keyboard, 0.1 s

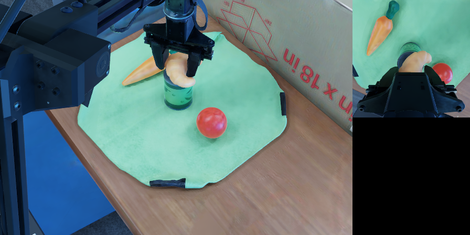R 3 499 465, 0 100 -1, 94 0 -34, 36. Camera 590, 0 80 59, 100 0 0

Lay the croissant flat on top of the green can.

> f2 w1 x36
